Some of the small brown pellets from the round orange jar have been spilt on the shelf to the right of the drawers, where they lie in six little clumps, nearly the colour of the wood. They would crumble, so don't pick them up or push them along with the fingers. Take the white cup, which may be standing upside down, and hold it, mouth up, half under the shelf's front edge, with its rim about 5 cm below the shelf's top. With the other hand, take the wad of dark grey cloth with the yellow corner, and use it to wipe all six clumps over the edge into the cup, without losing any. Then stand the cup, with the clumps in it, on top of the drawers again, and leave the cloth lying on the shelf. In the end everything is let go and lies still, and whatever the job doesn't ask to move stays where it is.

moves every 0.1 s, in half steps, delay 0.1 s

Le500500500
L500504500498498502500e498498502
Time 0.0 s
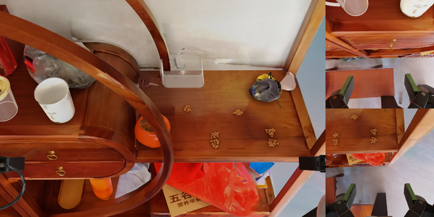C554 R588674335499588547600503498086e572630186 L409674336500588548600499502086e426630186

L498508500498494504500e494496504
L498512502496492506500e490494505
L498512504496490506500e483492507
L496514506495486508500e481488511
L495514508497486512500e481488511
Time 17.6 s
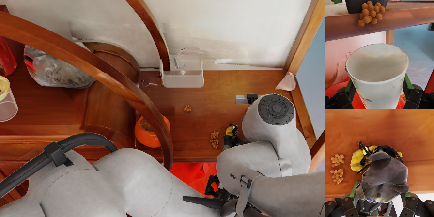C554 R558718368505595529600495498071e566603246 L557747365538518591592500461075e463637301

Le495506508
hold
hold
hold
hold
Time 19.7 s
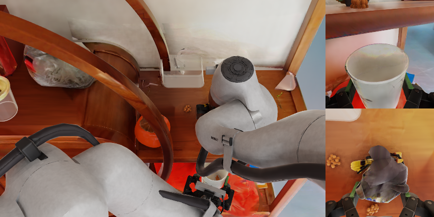C554 R542718395504596529600495504071e569607272 L540747366534518592594500465075e455633302

R494506437
R495506425 Le493506510
R493506427 Le491506511
R495506435
R496506446
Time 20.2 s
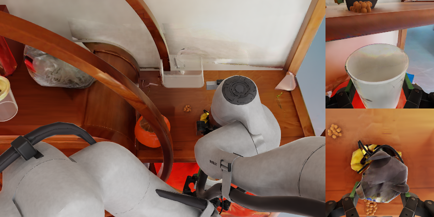C554 R541718380504595530600495504071e567604260 L540747365535518592594500465075e454633303

R496506448 L502498496
R496504450
R495502452
R496502472 Le493506510
R497502488 Le493506510
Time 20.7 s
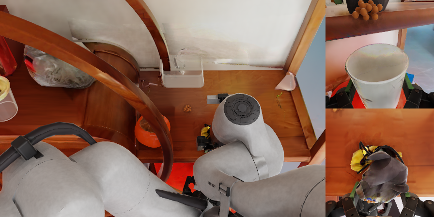C554 R541718369504595530600495504071e565603249 L540747365535518592594500465075e453633303

hold
hold
hold
hold
hold
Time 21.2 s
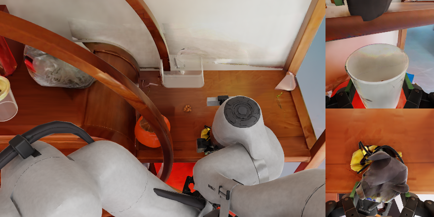C554 R541718368504595529600495504071e565603249 L540747365535518592594500465075e453633304

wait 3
R500498528500508500490
R504496556500516500490
R512498591498536498490
R517500605498554498490
R514498609500558496490
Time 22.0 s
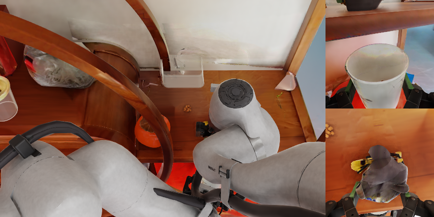C554 R542718381508596528599496484071e566605261 L540747365535518592594500465075e452633304

R510500607500554498490
R505500593500544498490
R500500582500536498490
R491500568500528496490
R486502561500522496490
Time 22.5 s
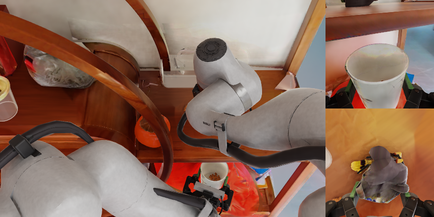C554 R542718404519596521583495445071e570613286 L540747365535518592594500465075e452633304

R475502540500514498490
R470504522500506500490
R461504507
R456504505
R458504499
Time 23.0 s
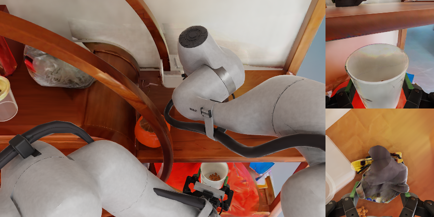C554 R535718412522596520579495438071e567619295 L540747365535518592594500465075e452633304

R464504495
R471504490500494500490
R471504486500488500490
R471504486500472500490
R471504486500458500490
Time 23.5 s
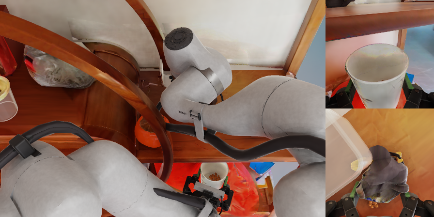C554 R527718411521595522583494445071e565620296 L540747365535518592594500465075e452633304

R475506486500452502490
R479504488498452502490
R479504488498452502490
R475504488498452500490
R477504488500452502490
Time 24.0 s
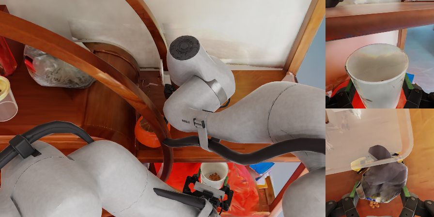C554 R521718411509595529599494487071e567617293 L540747365535518592594500465075e452633304

R479504490498450502490
R481504491498450502490
R481504489498452500490
R479504488498452500490
R481504489498452500490
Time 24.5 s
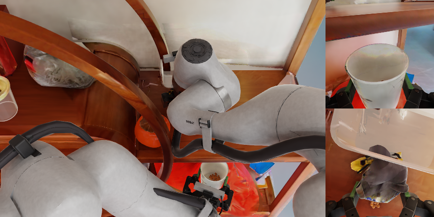C554 R515718410496595530594494533071e571617292 L540747365535518592594500465075e452633304

R481506489498450502490
R481506489498450502490
R489506489498472500490
R495504490496494500490
R499504492
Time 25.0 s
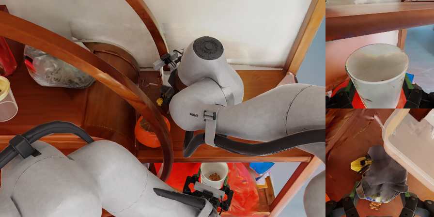C554 R511718410485595526577495564071e575618294 L540747365535518592594500465075e452633304

R499504492
R498504494
R500502494
R500502494
R498502494
R509504483500502500490 L504500500
R518504469500504500490 L508500501
R536504448498506498490 L510500501
